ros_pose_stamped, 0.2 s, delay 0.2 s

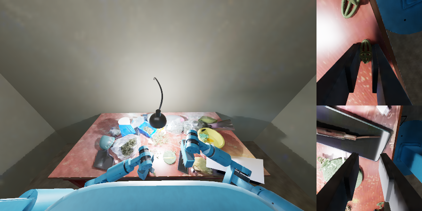R 370 -183 102, 1 -1 -100, -100 0 -1, 24. L 336 87 14, 0 0 -100, -91 42 0, 13. Base. Camera 53 0 798, 83 0 -55, 0 -100 -1
right_pose: {position: {x: 0.3699, y: -0.1835, z: 0.1022}, orientation: {x: -0.707, y: 0.707, z: -0.005, w: 0.000}}
right_gripper: {position: 0.0240}
left_pose: {position: {x: 0.3363, y: 0.0873, z: 0.0138}, orientation: {x: -0.538, y: 0.843, z: -0.002, w: 0.001}}
left_gripper: {position: 0.0129}
base: {forward: 0.0000, left: 0.0000, turn_left: 0.000}

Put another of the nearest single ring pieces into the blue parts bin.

right_pose: {position: {x: 0.3701, y: -0.1833, z: 0.1023}, orientation: {x: -0.708, y: 0.706, z: -0.005, w: 0.000}}
right_gripper: {position: 0.0241}
left_pose: {position: {x: 0.3393, y: 0.0880, z: 0.0361}, orientation: {x: -0.578, y: 0.815, z: -0.022, w: -0.003}}
left_gripper: {position: 0.0059}
